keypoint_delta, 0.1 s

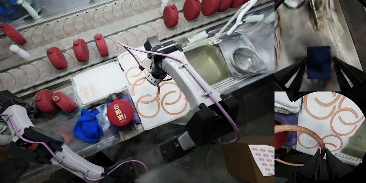R 90 595 241, 0 100 1, 70 -1 71, 13. L -619 750 99, -43 90 -3, -7 0 100, 69. Camera 764, 0 96 29, 100 0 0

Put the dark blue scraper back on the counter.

R500500500503500503497500497 L499507499504502494503501504
